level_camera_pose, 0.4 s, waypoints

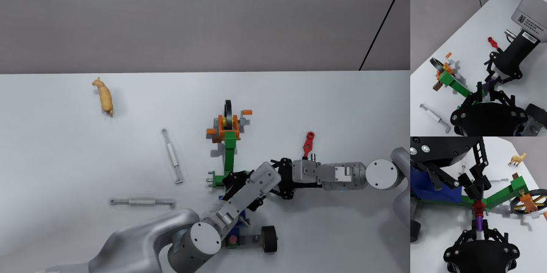R 131 1002 384, -89 44 13, -1 -30 95, 12. L 100 931 358, 47 54 70, 72 23 -66, 13. Camera 1052, 0 90 44, 100 0 0
R533750346411544513499470595012 L525733340547554570572523434013

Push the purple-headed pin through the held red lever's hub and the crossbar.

R535749346411544513498469595027 L524731337547553570572523434028
